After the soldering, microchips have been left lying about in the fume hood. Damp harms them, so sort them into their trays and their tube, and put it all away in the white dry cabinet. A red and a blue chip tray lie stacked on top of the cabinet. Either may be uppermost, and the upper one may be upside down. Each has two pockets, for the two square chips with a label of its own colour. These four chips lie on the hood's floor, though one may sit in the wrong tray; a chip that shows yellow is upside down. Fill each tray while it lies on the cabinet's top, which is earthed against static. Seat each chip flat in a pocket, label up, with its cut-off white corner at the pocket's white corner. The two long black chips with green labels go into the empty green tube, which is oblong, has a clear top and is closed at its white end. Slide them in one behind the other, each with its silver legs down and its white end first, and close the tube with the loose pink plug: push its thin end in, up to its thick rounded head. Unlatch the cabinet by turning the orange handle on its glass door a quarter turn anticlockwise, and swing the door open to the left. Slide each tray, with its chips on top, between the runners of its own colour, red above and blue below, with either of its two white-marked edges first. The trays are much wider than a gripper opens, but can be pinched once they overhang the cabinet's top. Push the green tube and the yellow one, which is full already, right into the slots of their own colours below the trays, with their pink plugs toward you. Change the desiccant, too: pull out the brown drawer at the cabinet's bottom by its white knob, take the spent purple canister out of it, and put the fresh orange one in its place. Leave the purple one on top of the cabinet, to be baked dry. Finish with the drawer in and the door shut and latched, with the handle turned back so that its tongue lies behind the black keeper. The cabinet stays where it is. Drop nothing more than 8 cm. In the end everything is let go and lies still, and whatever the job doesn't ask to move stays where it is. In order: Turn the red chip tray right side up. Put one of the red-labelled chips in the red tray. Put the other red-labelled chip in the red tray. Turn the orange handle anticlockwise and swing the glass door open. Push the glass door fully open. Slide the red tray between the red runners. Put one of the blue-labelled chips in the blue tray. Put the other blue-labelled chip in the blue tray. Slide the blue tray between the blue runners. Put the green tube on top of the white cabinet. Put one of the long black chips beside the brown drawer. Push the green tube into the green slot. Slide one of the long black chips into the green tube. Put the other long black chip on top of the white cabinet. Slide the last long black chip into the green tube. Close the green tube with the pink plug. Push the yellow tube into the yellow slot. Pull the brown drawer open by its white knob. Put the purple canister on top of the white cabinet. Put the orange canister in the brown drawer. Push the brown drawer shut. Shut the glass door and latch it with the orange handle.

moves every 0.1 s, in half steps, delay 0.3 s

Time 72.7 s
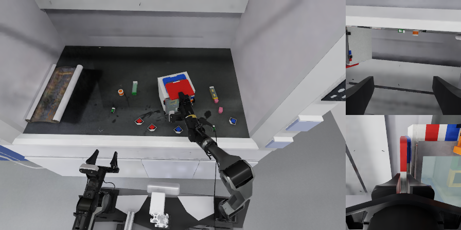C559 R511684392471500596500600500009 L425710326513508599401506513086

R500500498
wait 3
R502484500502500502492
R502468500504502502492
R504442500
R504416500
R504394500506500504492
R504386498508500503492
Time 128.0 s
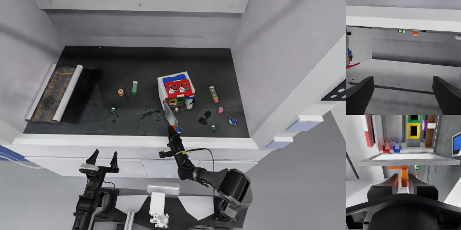C559 R498705355467504594501600496025 L425710326513508599401506513086

R504508498
R507508489
R513508481
R526508464
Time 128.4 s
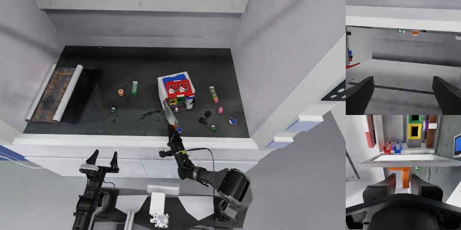C559 R498704356467504594501600496025 L425710326513508599401506513086

R535500452
R552494466
R563492486
R571494509502504502500
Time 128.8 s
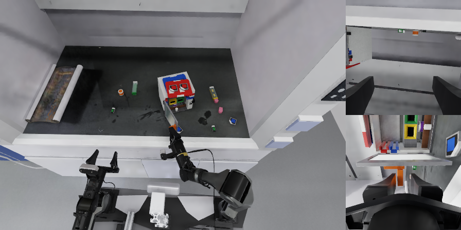C559 R501707351466507594503600494025 L425710326513508599401506513086

R570494525
R551496539
R529500546
R496502536
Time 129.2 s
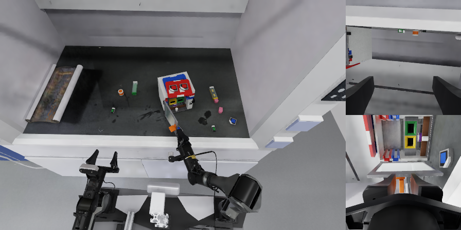C559 R512705352469505595502600495025 L425710326513508599401506513086

R470500528
R446502506500498500500
R433502486500496500500
R428502479
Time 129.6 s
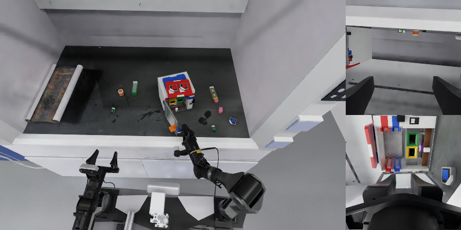C559 R514705358467505594502600495025 L425710326513508599401506513086

R429496481
R427494487504508502500
R427494493506510502500
R430492501506510502500
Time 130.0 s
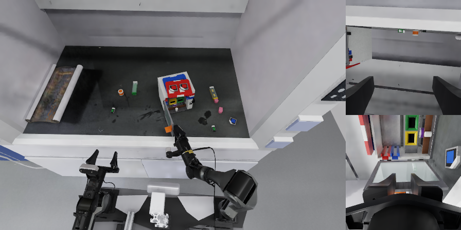C559 R502706355464506593502600494025 L425710326513508599401506513086

R434492504506508502500
R444492508504504502500
R453492509
R466490506504498500500
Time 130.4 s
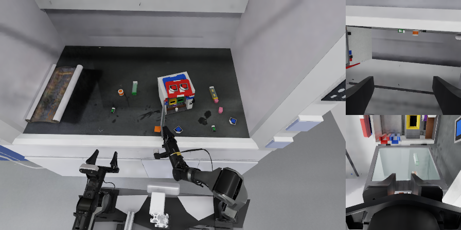C559 R489706355467504594501600497025 L425710326513508599401506513086

R474490504
R496492494
R509492487
R530492476500496502500
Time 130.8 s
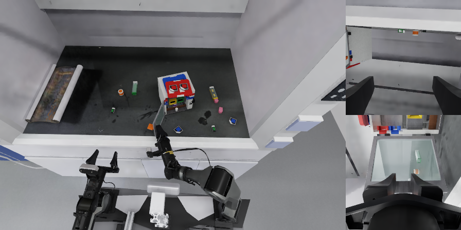C559 R483706357468502595500600498025 L425710326513508599401506513086

R544488469500496506500
R540482473501498508500
R533476486497498520500
R530476494494500530500
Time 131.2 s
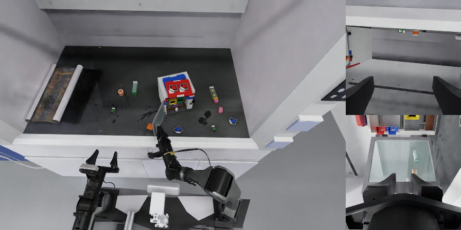C559 R487708354467504594501600496025 L425710326513508599401506513086

R524474500491500541500
R520476507489498545500
R517476509487498547500
R513480509485498547500
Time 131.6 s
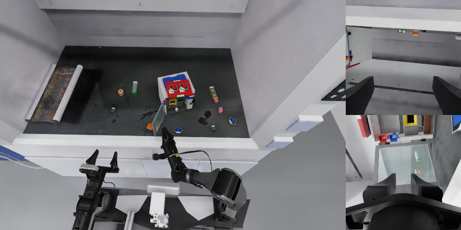C559 R491705353467503594488599492025 L425710326513508599401506513086

R511482511483498547500
R511482511483498547500
R507482508490498533500
R502482502497498520500
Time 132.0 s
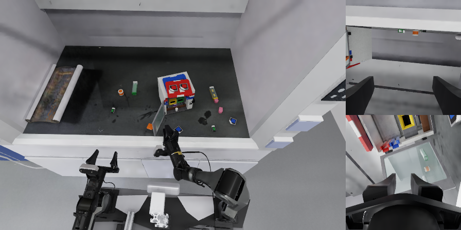C559 R494703355467502594463592485025 L425710326513508599401506513086

R498484500501498508500
R498484498
R500484498
R500486498
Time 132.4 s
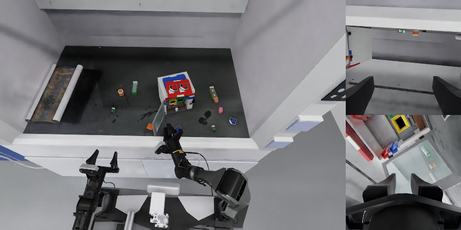C559 R495703356467503594451585480025 L425710326513508599401506513086

R500488498
R498492500
R500494500
hold
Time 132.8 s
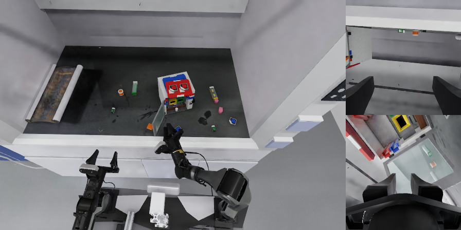C559 R495702356467502594450585481025 L425710326513508599401506513086

hold
hold
hold
R502496506495500516500
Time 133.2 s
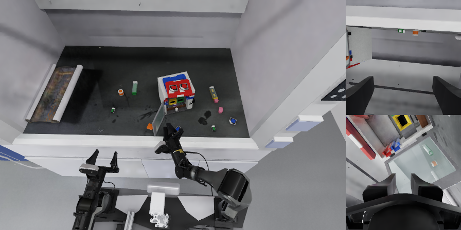C559 R495701356466502594450584481025 L425710326513508599401506513086

R505492512490500531500
R507490516487498543500
R509488517485498547500
R509488517483498549508
R507486518483498549508
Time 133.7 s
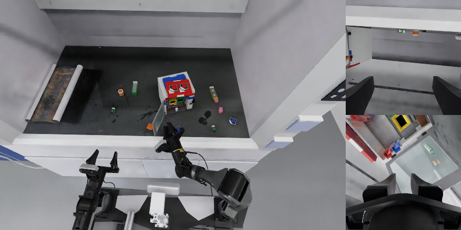C559 R496700358467501594440577478025 L425710326513508599401506513086

R507486518483500549511
R509486519485500549507
R509486519485498549500
R509486519485498549500
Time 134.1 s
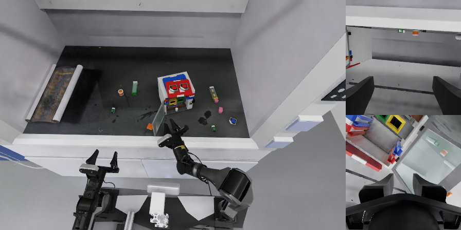C559 R497698361467501594422556472036 L425710326513508599401506513086

R509486517483498549500
R509486517483498549500
R509486517485498549500
R509486517485498549500
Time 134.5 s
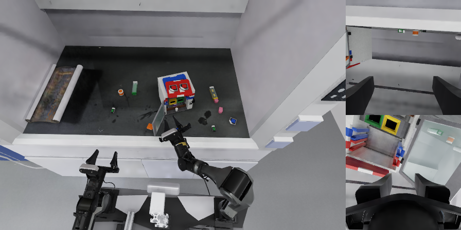C559 R499697364467501594410531469039 L425710326513508599401506513086

R509484517485498549500
R511484517485498547500
R511484517485500547500
R511484517485500549500
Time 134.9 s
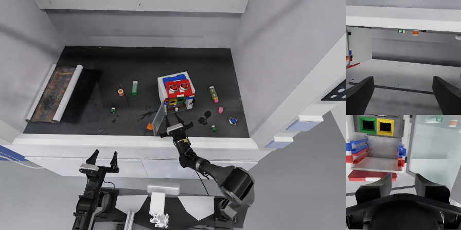C559 R500695367467500594406503467039 L425710326513508599401506513086

R511484517485498549500
R513484517485498549500
R513484517485498549500
R513484515485498547500
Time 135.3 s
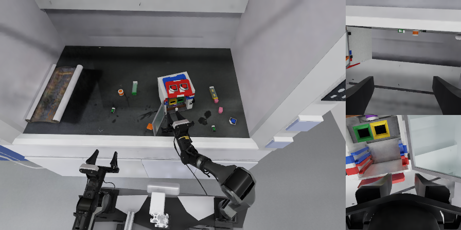C559 R502693370468500595408475469039 L425710326513508599401506513086

R513482515485498547500
R513482515487498547500
R513482515487500549500
R513482515487500549500
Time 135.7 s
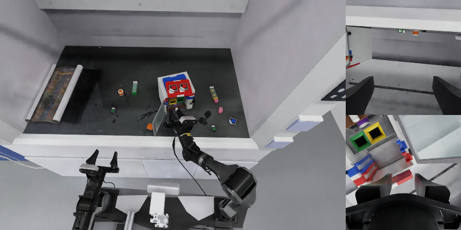C559 R504691373468500595418449473039 L425710326513508599401506513086

R515484515485500549500
R515484515485498547500
R515484513485498547500
R515484513487498547500
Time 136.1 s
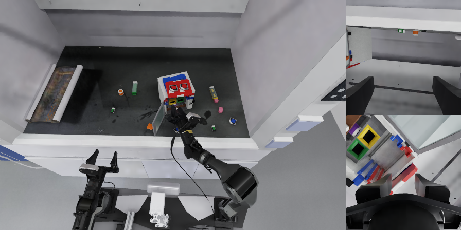C559 R506689376469500595436427479039 L425710326513508599401506513086

R517484513487500547500
R517484515487500547500
R517484513487500547500
R517486513489500543500
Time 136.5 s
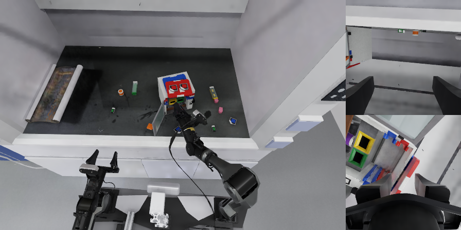C559 R509688378469500595457411486039 L425710326513508599401506513086

R513488509492500533500
R511488509492500529500
R511488509492500531500
R511488509494500526500
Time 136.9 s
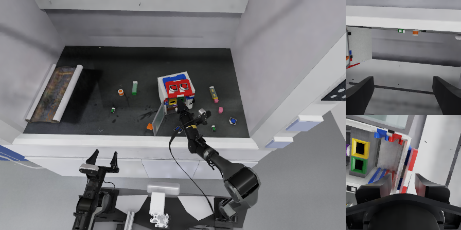C559 R511687381470500595480402494039 L425710326513508599401506513086

R511490507496500524500
R508490505495500518500
R506492504497502512500
R504492502500502506500
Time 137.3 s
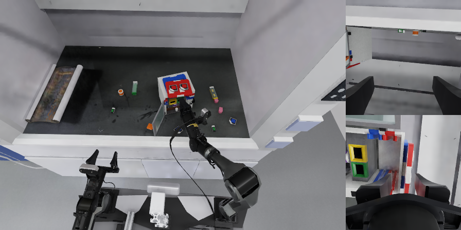C559 R513686382470501596495400499039 L425710326513508599401506513086

R504490502
R504490502
R504490502
R504492500
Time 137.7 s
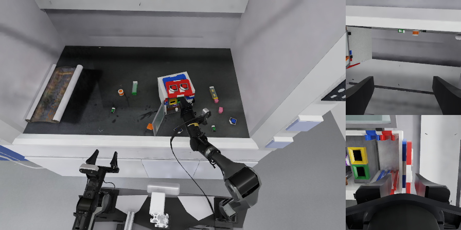C559 R513687382470501595499400501039 L425710326513508599401506513086

R504494500
R504494500
R502496500
hold
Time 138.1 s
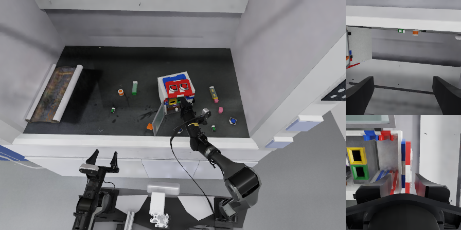C559 R513686382471501596500400501039 L425710326513508599401506513086

hold
hold
hold
R496498504
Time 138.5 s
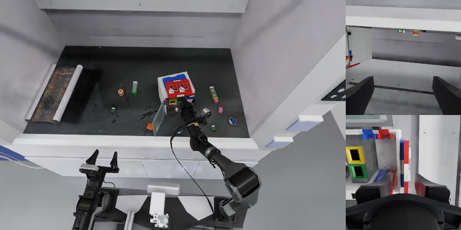C559 R513685383471500596500400500039 L425710326513508599401506513086

R497496510
R493496520
R490502529
R490512529
R490522527494498496500
R492522523494498496500
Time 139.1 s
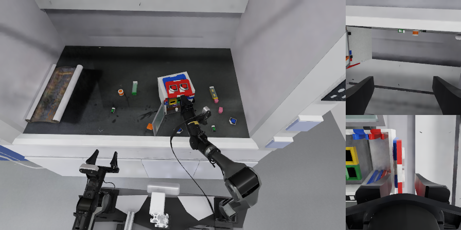C559 R513681385472496596502400497039 L425710326513508599401506513086

R492520523494498496500
R489518521494498496500
R489518517494498496500
R491518517494498496500
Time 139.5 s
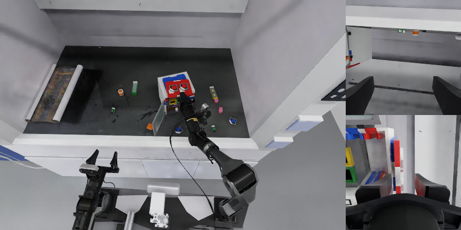C559 R512682388472497596502400497039 L425710326513508599401506513086

R491518517496498496500
R493518515496498496500
R495518508496498496500
R496516506496498496500
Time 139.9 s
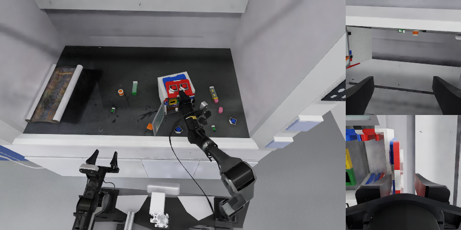C559 R511682390472497596502400498039 L425710326513508599401506513086

R496516504496498498500
R496516504496498498500
R494516504496498498500
R496514502
R498508502
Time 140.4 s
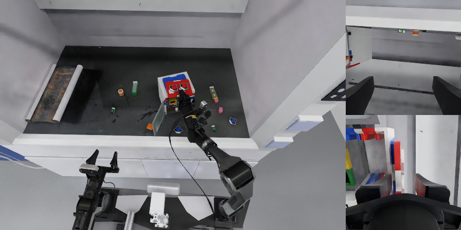C559 R511682391472498596501400498039 L425710326513508599401506513086

hold
hold
hold
R500500500500500500461
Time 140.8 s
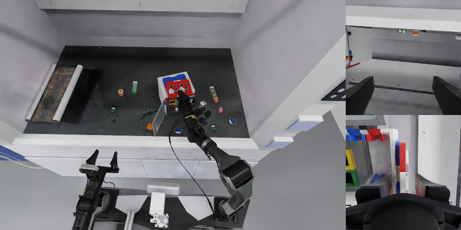C559 R511684391471499596501400500039 L425710326513508599401506513086

R500500500500500500461
R500500500500500500476
R500500500500500500492
R500500500500500500492
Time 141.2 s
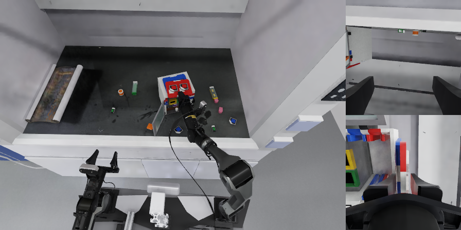C559 R511684392471499596501400500009 L425710326513508599401506513086

R500500500500500500492
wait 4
R500492498
R502484496
R505480482502498500492
R508478465
R514484441502494500492
R517490423504490500492
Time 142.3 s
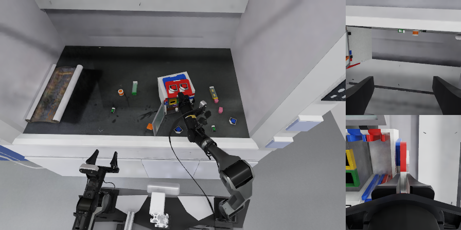C559 R511684391471500596500400500009 L425710326513508599401506513086

R516496411504486502492
R516500409504486502492
R512498435504490502492
R510510447504492502492
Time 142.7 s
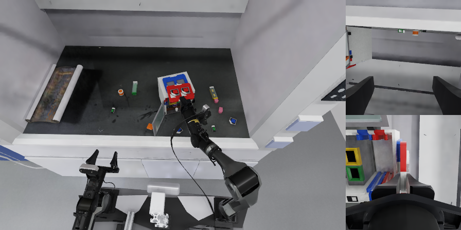C559 R513684381467501594500400502009 L425710326513508599401506513086

R509514453506494502492
R509508459506496504492
R506512478506498504492
R501504490510498505492
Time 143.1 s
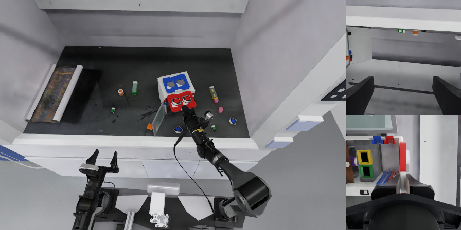C559 R515687371461503592499400503009 L425710326513508599401506513086

R500500496512500505492
R500504500510500505492
R500508502506500504492
R500504502506500504492
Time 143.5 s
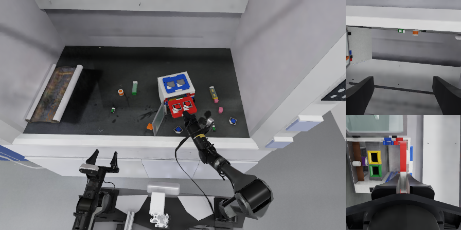C559 R516691368460503592499400503009 L425710326513508599401506513086

R502504504506502504492
R502504506508502503492
R503504508508502505492
R504500506506502506492
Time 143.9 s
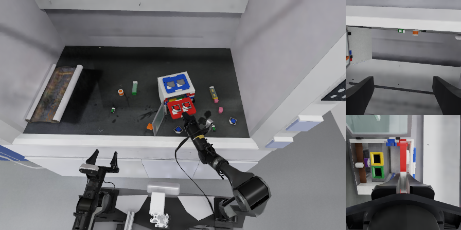C559 R515694369459503591499400503009 L425710326513508599401506513086

R504494504506502504492
R506490502506502504492
R506488502506502504492
R504490502506502504492
